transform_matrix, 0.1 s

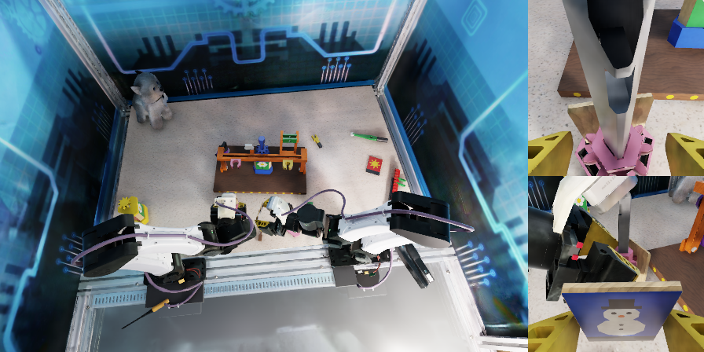R 133 6 119, 42 86 -27, 90 -44 2, 51. L 187 110 78, 87 -8 -49, -10 -100 0, 57. Camera -185 9 982, 46 -2 -89, -9 -100 -2
right matrix: 0.104 0.899 0.425 0.133 0.248 -0.437 0.865 0.006 0.963 0.015 -0.269 0.119; gripper: 0.051
left matrix: 0.490 -0.097 0.866 0.187 -0.048 -0.995 -0.084 0.110 0.871 0.000 -0.492 0.078; gripper: 0.057

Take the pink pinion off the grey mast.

right matrix: 0.105 0.899 0.425 0.133 0.250 -0.437 0.864 0.006 0.963 0.016 -0.271 0.119; gripper: 0.010
left matrix: 0.501 -0.099 0.860 0.187 -0.046 -0.995 -0.088 0.109 0.864 0.005 -0.503 0.077; gripper: 0.058
